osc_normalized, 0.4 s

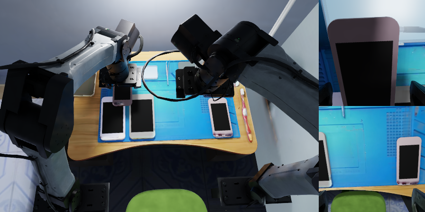R 246 -91 191, 21 -1 -98, -1 -100 0, 86. L 343 124 40, 5 0 -100, -2 -100 0, 81. Camera -10 40 723, 37 -5 -93, -4 -100 3

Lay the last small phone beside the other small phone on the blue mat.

[0.000, 0.000, 0.000, 0.000, 0.000, 0.000, -0.74, 0.004, -0.001, -0.016, 0.000, 0.000, 0.000, -0.63]
